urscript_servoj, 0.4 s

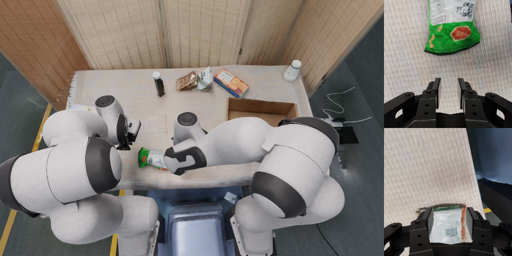R joints 11 -4 37 -157 21 153 91, 262 49 108, -8 9 -99, -95 28 10, 40. L joints 0 -8 10 -161 2 148 65, 344 301 108, -8 -2 -100, -97 22 8, 21. Camera -106 22 1108, 47 -2 -88, -4 -100 0
servoj([0.1925, -0.0636, 0.6519, -2.7346, 0.3588, 2.6753, 1.5934]) # right
rq_move(135) # right
servoj([-0.0055, -0.1471, 0.1769, -2.8185, 0.0349, 2.5836, 1.1385]) # left
rq_move(191) # left

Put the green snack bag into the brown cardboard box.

servoj([0.1844, 0.0381, 0.6503, -2.7331, 0.2643, 2.7559, 1.6682]) # right
servoj([-0.0194, -0.0644, 0.1840, -2.8240, -0.0194, 2.6601, 1.1897]) # left
